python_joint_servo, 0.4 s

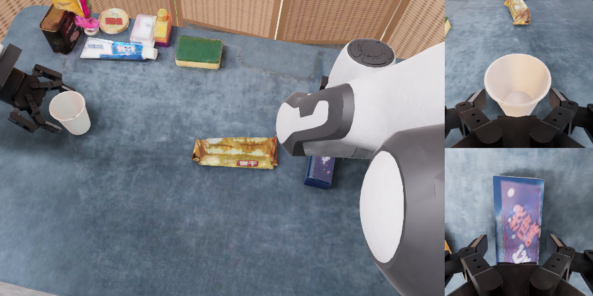R joints 7 25 -1 -129 0 155 -35, 534 -187 24, 0 0 -100, -6 -100 0, 80. L joints 15 41 20 -104 -54 95 110, 511 385 55, -2 -80 -59, -100 2 0, 85. Camera 99 -42 823, 45 8 -89, 18 -98 0
right.servo_j([0.130, 0.441, -0.012, -2.254, 0.002, 2.697, -0.610])
right.gripper.move(0.080)
left.servo_j([0.267, 0.723, 0.343, -1.814, -0.938, 1.664, 1.919])
left.gripper.move(0.085)

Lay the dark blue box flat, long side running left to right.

left.servo_j([0.257, 0.719, 0.344, -1.835, -0.952, 1.692, 1.929])
